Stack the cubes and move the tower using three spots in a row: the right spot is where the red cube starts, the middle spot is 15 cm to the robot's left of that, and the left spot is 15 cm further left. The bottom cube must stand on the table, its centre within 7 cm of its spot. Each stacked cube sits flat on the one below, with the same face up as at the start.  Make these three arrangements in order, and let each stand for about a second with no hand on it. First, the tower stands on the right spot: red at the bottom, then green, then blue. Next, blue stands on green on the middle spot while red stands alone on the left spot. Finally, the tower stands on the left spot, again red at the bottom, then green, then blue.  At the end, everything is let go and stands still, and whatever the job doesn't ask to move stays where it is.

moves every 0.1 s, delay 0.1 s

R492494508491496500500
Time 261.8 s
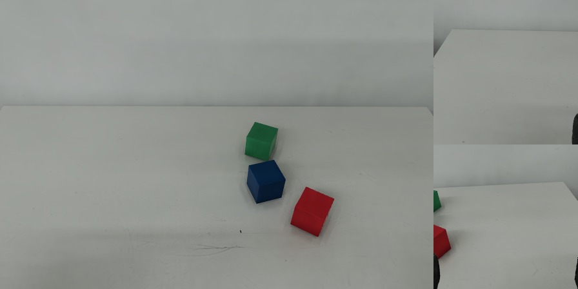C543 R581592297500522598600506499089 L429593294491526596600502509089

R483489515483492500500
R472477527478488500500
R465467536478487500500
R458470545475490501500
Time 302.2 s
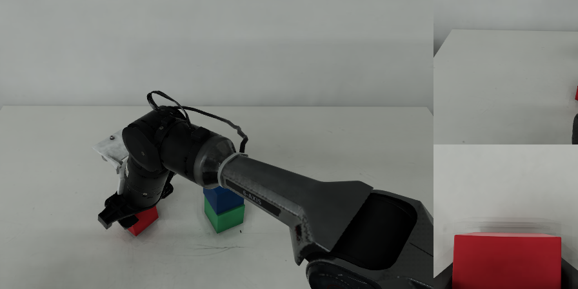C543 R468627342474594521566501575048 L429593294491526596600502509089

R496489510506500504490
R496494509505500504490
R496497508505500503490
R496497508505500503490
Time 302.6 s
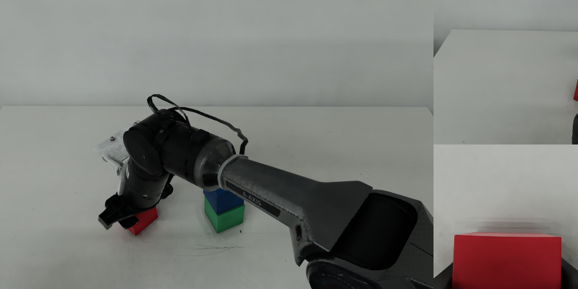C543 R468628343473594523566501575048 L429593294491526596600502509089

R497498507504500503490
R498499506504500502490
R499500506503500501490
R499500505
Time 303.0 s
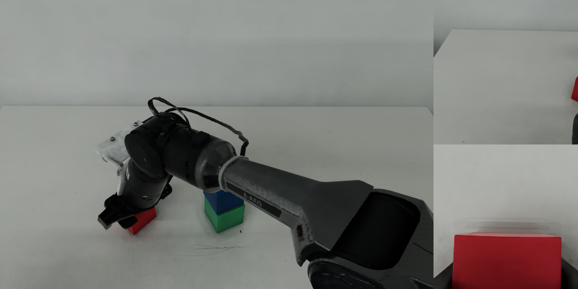C543 R467628343472593524566501575048 L429593294491526596600502509089

R500500505
R500500505
R499500505
R500500505
R500500505
R500499504
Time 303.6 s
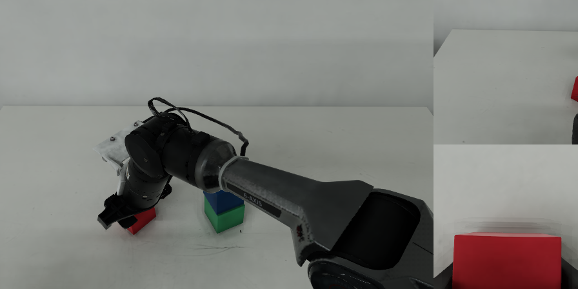C543 R467628343471593525566501575048 L429593294491526596600502509089

R500500503
R501500502
R501500502
hold
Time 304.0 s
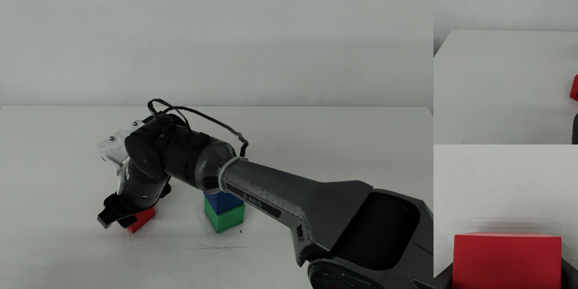C543 R467628344471592526566500575048 L429593294491526596600502509089

hold
R501499501500500500540
R501499500500500500540
R505487497501500500534
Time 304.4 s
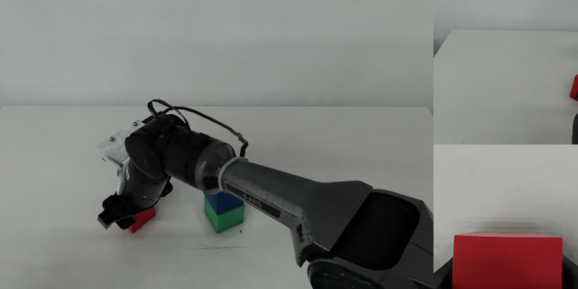C543 R467630344472593525566499576074 L429593294491526596600502509089

R507472495501500502515
R509448492504500507500
R510428492506501511500
R507417499510503522500
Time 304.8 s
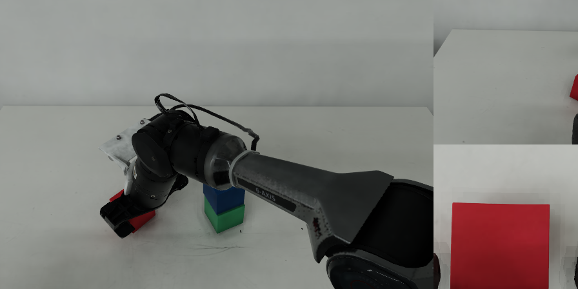C543 R472620341471592527566499575088 L429593294491526596600502509089

R503415504513505530500
R508428505514507532500
R514439503514509530500
R526458496513511525500
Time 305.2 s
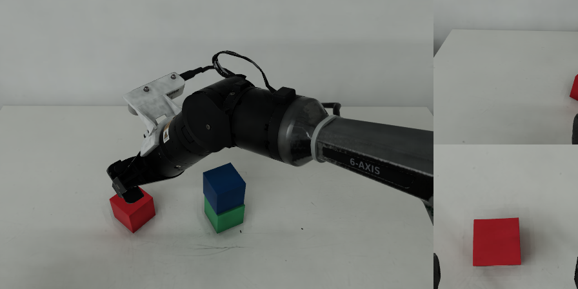C543 R477598342449576540570510571088 L429593294491526596600502509089

R535471490512513522500
R541490485512515519500
R545503483512517517500
R547517480515519512500
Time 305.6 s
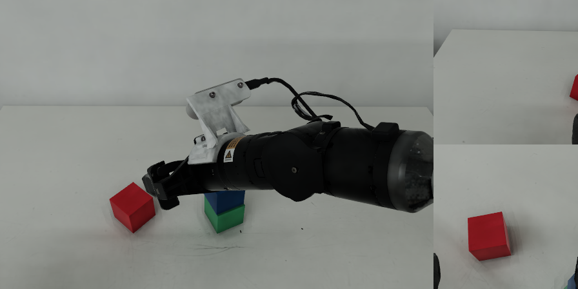C543 R492596335444561556578516561088 L429593294491526596600502509089

R548525478517520507500
R547531477518517499500
R548534479517515493500
R538529484512509491500
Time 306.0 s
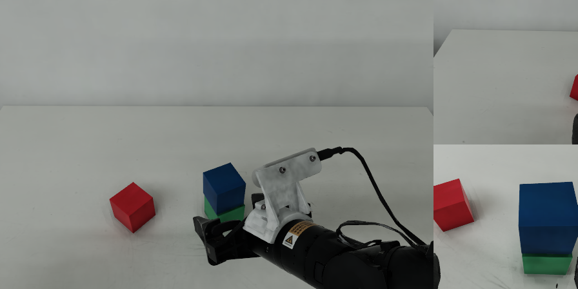C543 R509607324455551573588510547088 L429593294491526596600502509089

R529524489508505491500
R514516496504502494500
R505509500503501496500
R500504503503501498500
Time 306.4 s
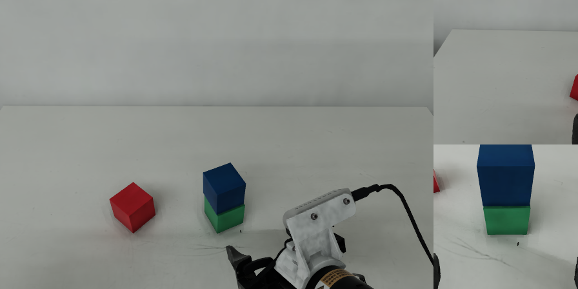C543 R517612321461551577590502544088 L429593294491526596600502509089

R499504504503500498500
R499504504503500498500
R498504504503500498500
R498503503503500498500
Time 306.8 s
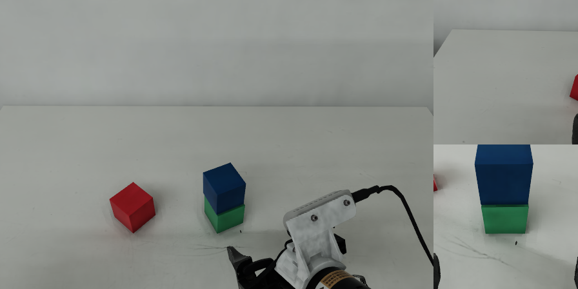C543 R517613321462550578590501543088 L429593294491526596600502509089

R498501502
R498499501
R499499501
hold
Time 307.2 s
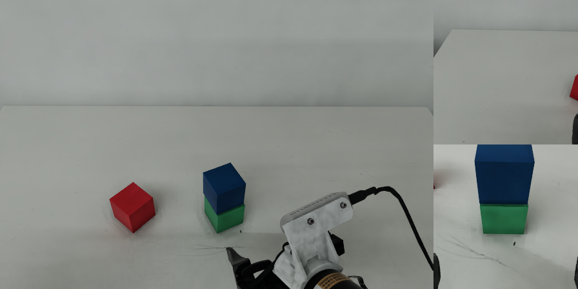C543 R517613321462549578590499544088 L429593294491526596600502509089

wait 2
R496502508
R492506514
R487511524
R484514531499500501500
